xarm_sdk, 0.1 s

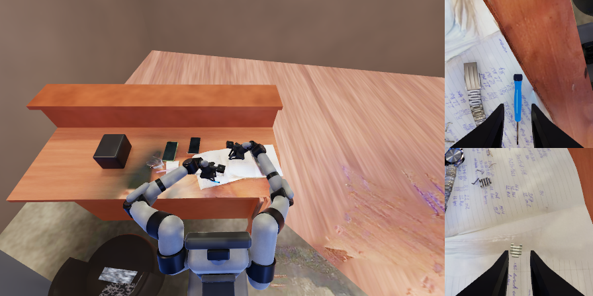R 578 -79 57, 0 65 -76, 100 1 1, 20. L 430 23 52, -11 -40 -91, -97 25 1, 25. Camera -121 0 1042, 62 -2 -79, -2 -100 2
right.set_servo_cartesian([578.3, -79.2, 56.6, 179.5, -40.3, 91.0])
right.set_gripper_position(193)
left.set_servo_cartesian([430.4, 22.8, 51.8, 179.4, -24.8, -104.2])
left.set_gripper_position(240)

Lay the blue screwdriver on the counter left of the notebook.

right.set_servo_cartesian([577.5, -80.1, 56.6, 180.2, -40.1, 90.4])
right.set_gripper_position(188)
left.set_servo_cartesian([430.3, 22.7, 51.7, 179.3, -24.8, -104.1])
left.set_gripper_position(242)
